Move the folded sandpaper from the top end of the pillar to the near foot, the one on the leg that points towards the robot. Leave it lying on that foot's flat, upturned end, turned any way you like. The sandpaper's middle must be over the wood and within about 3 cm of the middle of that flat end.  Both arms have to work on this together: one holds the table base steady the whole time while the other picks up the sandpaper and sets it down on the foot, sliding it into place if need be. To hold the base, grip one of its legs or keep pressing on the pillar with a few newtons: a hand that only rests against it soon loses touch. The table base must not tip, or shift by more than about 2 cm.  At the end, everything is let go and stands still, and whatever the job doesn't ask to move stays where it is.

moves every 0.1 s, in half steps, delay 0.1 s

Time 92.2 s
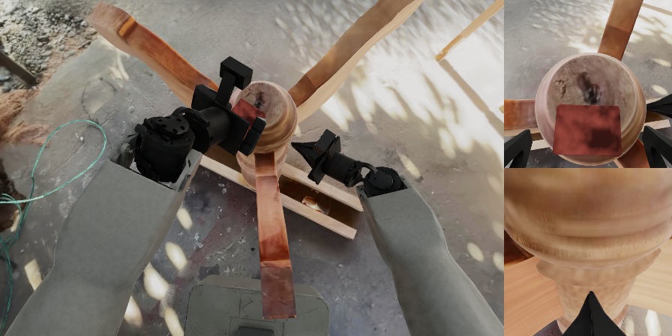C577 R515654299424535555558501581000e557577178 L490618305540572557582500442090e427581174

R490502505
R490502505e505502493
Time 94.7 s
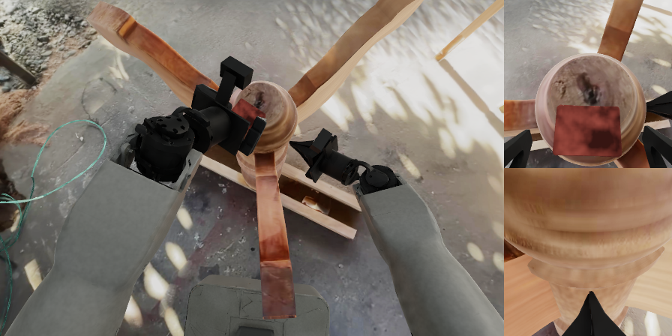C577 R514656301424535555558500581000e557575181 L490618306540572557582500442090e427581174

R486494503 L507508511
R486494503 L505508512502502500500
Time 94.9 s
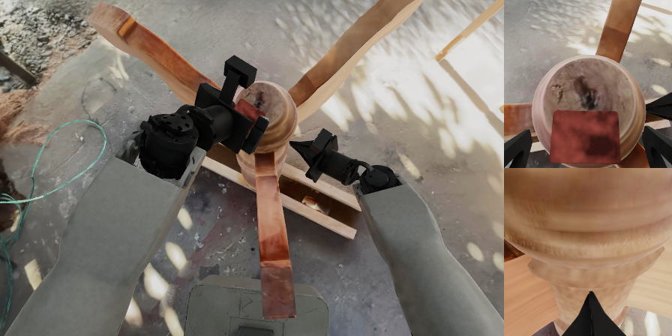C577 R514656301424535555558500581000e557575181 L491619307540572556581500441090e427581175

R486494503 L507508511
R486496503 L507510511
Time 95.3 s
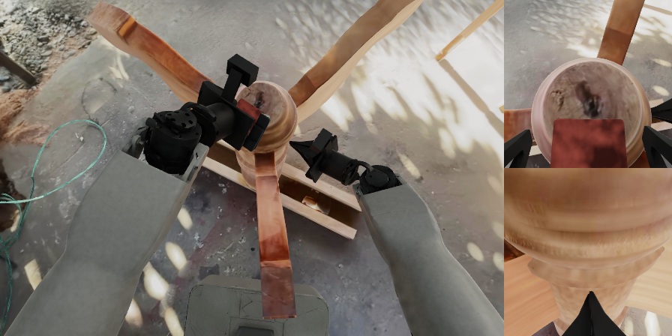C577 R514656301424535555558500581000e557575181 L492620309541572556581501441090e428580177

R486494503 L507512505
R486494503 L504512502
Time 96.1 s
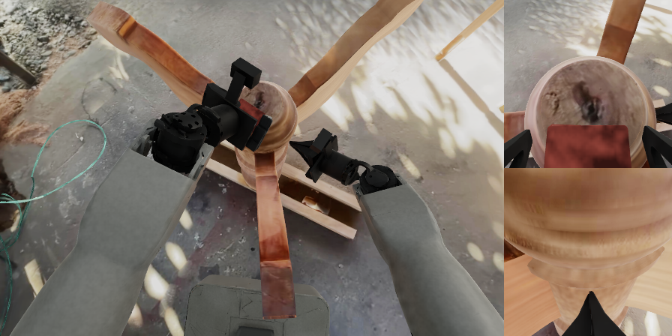C577 R514656301424535555558500581000e557575181 L493624309541572556580500441090e429580178

R486494503
R486494503
R486494503
R486494503
R486494503
R486494503 L500500500500502500492
R486494503 L500500500500502500492
R484494503 L498500502500500502484
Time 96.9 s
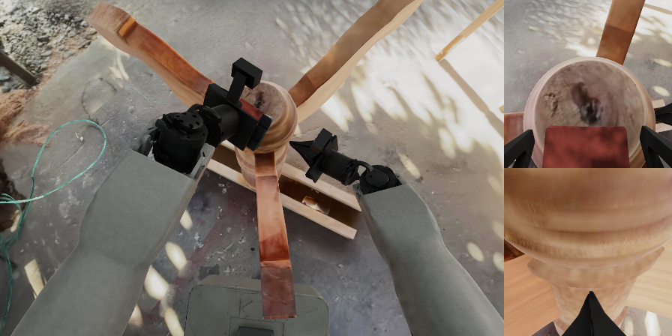C577 R514656301424535555558500581000e557575181 L493624309541571556580500440083e429580178

R484494503 L498500500500500500484
R486494503 L498500500498500500484
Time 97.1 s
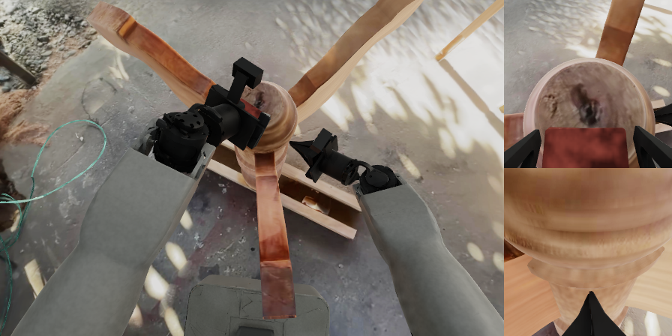C577 R514656301424535555558500581000e557575181 L493624310541571556580501440071e429580178

R486494503 L498500500498500500484
R486494503 L498500500500500500485
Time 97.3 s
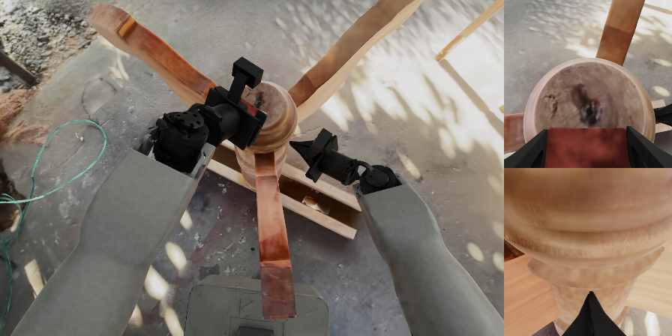C577 R514656301424535555558500581000e557575181 L493624310541572556580501440062e429580178

R486494503 L498500500500500500492
R486494503 L498502498500500500492
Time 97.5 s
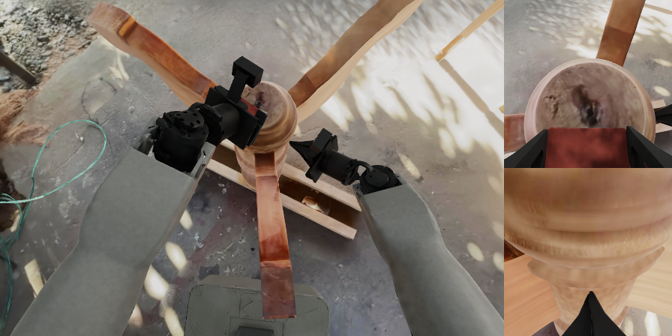C577 R514656301424535555558500581000e557575181 L493624310541572556580501440062e429580179

R486494503 L500490500500500500492
R486494503 L500480500
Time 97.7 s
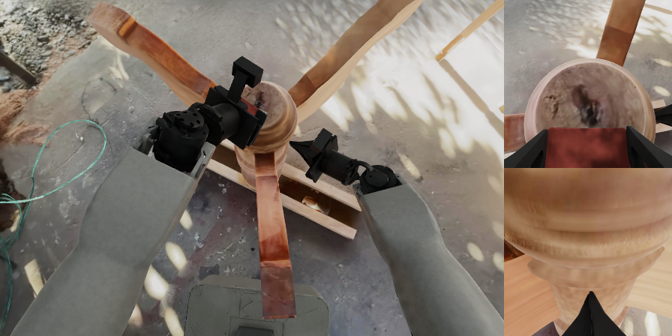C577 R514656301424535555558500581000e557575181 L493624310541572556580501440062e429580179

R486494503 L500454500
R486494503 L500430500
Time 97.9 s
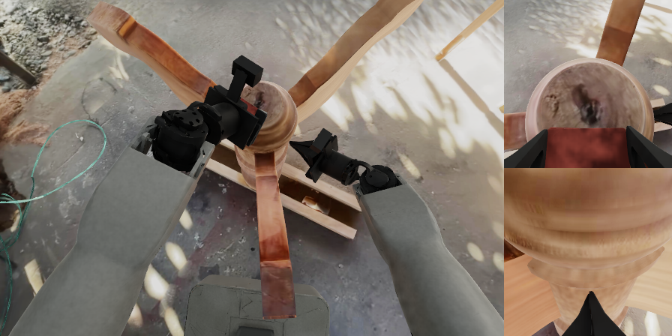C577 R514656301424535555558500581000e557575181 L493622309541572556580501440062e429580179

R486494503 L500430502
R486494503 L500442504
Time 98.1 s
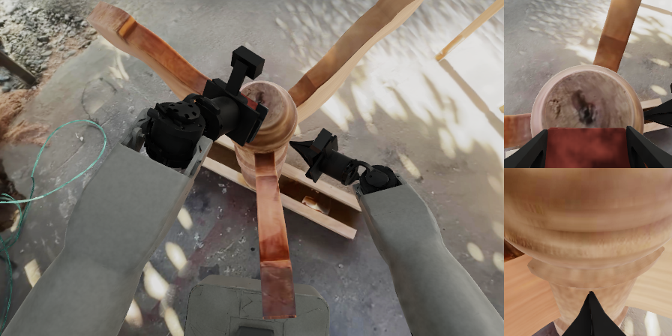C577 R514656301424535555558500581000e557575181 L494615309541572556580501440062e428580179

R484494503 L498468504
R486494503 L496488502
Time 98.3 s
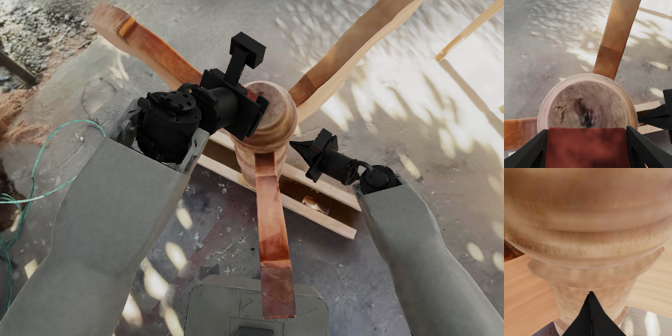C577 R514656301424535555558500581000e557575181 L494609310541572556580501440062e428580179

R486494503
R486494503
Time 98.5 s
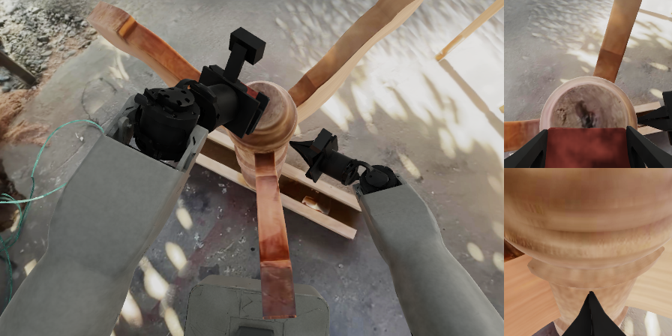C577 R514656301424535555558500581000e557575181 L494608310541571557580501440062e428580180

R486494501
R486494503
R486494503
R486494503
R486494503
R486494503
R486494501 L505494486500506500490
R486494501 L505486471500510500490
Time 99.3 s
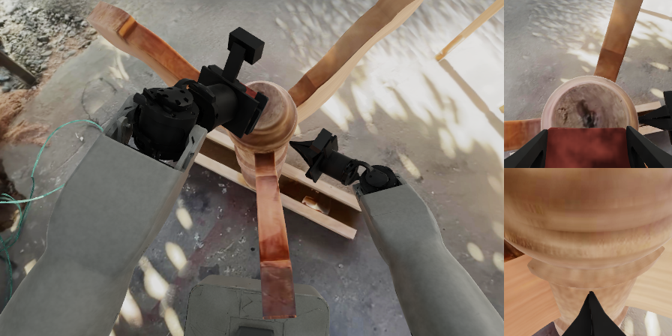C577 R514656301424535555558500581000e557575181 L494608310542572556580501440062e427580180

R486494501 L507476445500518502490
R488494501 L515474418500524500490
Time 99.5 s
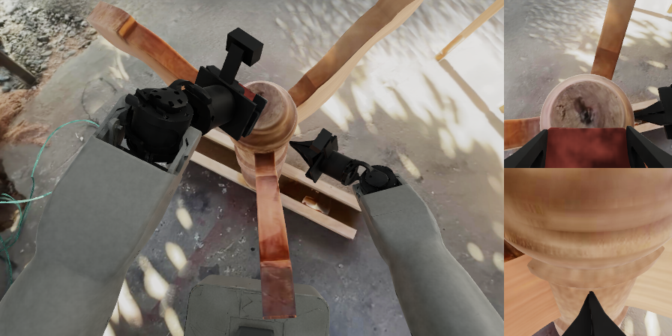C577 R514656301424535555559500581000e557575181 L494606307544571554577501436062e424579179

R488494501 L519476396500530500490
R488494501 L514482388500532502490
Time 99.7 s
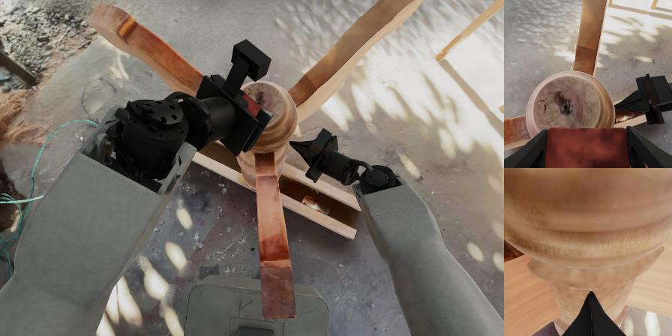C577 R514656301424535555559500581000e557576181 L496603298550571550570501429062e418579176

R490494501 L513488384500534502490
R490494501 L514488386500532502490
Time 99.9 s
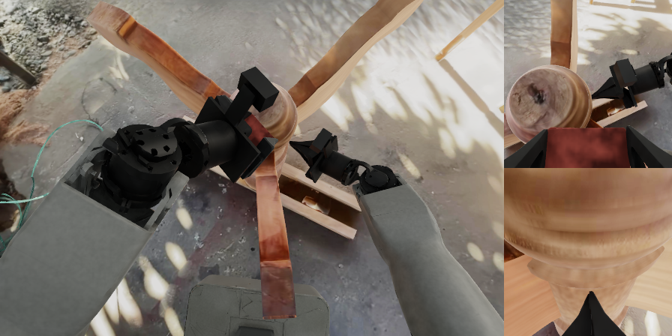C577 R514656301424535555559500581000e557576181 L499601286555571543561501421062e410578173

R490494501 L514490386500532502490
R490494501 L517492384502534502490
